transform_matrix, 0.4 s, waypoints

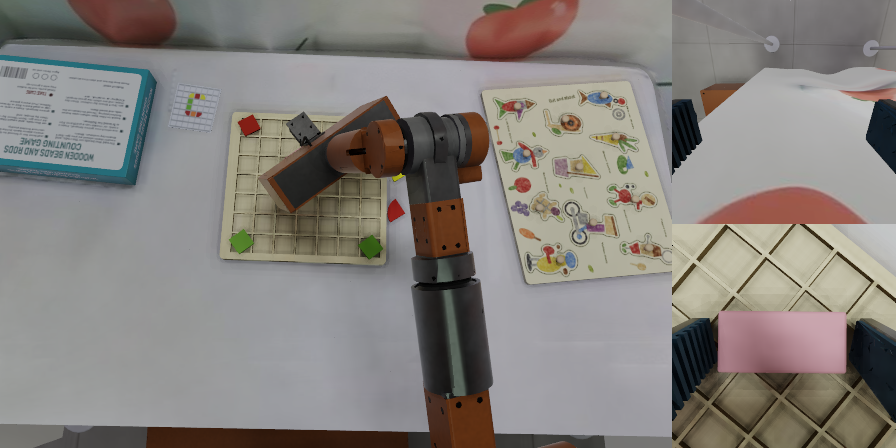R 570 -84 25, 33 25 -91, 60 -80 0, 71. L 262 466 350, -1 2 -100, 100 -1 -1, 88. Camera 321 -107 656, 24 -2 -97, -2 -100 2
right matrix: 0.730 0.596 0.335 0.570 0.542 -0.803 0.246 -0.084 0.416 0.002 -0.909 0.025; gripper: 0.071
left matrix: 0.012 1.000 -0.011 0.262 1.000 -0.012 0.019 0.466 0.019 -0.012 -1.000 0.350; gripper: 0.088

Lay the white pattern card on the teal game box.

right matrix: 0.729 0.593 0.340 0.572 0.540 -0.805 0.247 -0.085 0.420 0.004 -0.907 0.052; gripper: 0.070
left matrix: 0.012 1.000 -0.011 0.264 1.000 -0.012 0.019 0.465 0.019 -0.012 -1.000 0.352
